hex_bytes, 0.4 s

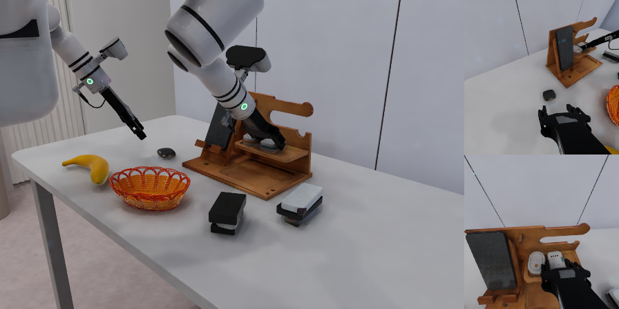R 90 284 830, 48 71 51, 73 0 -69, 49. L -239 288 936, 52 83 18, 30 2 -95, 61. Camera 371, 0 35 94, 100 0 0

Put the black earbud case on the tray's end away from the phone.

8008008008008008003898627EF8828C881B686004
